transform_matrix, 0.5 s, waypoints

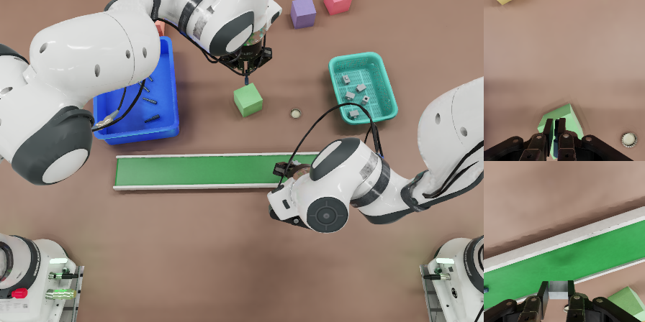R 243 -121 75, 53 3 -85, 23 96 18, 23. L 501 5 122, 4 1 -100, 4 -100 -1, 8. Camera -86 0 1038, 34 2 -94, 0 -100 -2
right matrix: -0.815 0.230 0.531 0.243 0.288 0.957 0.028 -0.121 -0.502 0.176 -0.847 0.075; gripper: 0.023
left matrix: 0.998 0.036 0.042 0.501 0.036 -0.999 0.012 0.005 0.043 -0.011 -0.999 0.122; gripper: 0.008

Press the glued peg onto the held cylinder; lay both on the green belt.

right matrix: -0.849 -0.011 0.528 0.227 -0.007 1.000 0.011 -0.151 -0.528 0.006 -0.849 0.066; gripper: 0.000
left matrix: 0.998 0.034 0.048 0.502 0.034 -0.999 0.006 0.003 0.048 -0.005 -0.999 0.118; gripper: 0.000
